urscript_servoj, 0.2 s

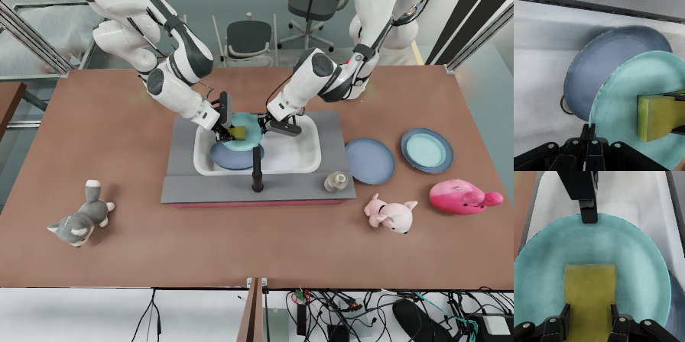R joints 17 5 24 -128 38 143 -79, 401 -87 224, -6 48 -88, 100 4 -5, 44. L joints -22 8 -27 -126 -24 149 -28, 392 40 225, 1 -43 -90, 0 -90 43, 3. Camera 826 24 937, -34 -2 -94, 0 100 -2
servoj([0.3042, 0.0843, 0.4222, -2.2366, 0.6615, 2.4918, -1.3726]) # right
rq_move(130) # right
servoj([-0.3783, 0.1403, -0.4733, -2.1976, -0.4275, 2.6070, -0.4876]) # left
rq_move(245) # left

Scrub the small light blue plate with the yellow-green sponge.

servoj([0.2957, 0.1187, 0.4118, -2.1933, 0.6721, 2.4786, -1.3905]) # right
rq_move(242) # right
servoj([-0.3773, 0.1453, -0.4702, -2.1916, -0.4307, 2.6070, -0.4833]) # left
rq_move(254) # left
